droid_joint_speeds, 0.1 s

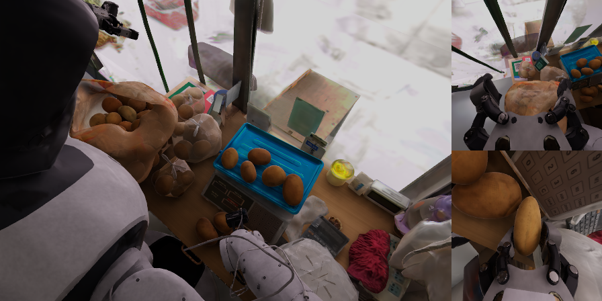R joints 9 -21 -52 -128 -38 27 47, 266 -285 50, 30 -3 -95, 76 -60 25, 49. L joints 65 -22 -106 -121 11 12 -74, 460 350 489, 79 -21 -57, -26 -97 1, 120. Camera 60 -326 958, 42 33 -85, 61 -79 0

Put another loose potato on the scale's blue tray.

[0.57, 0.43, 0.17, -0.42, 0.36, -0.37, 0.56, 0.94, 0.00, 0.00, 0.00, 0.00, 0.00, 0.00, 0.00, 0.00]
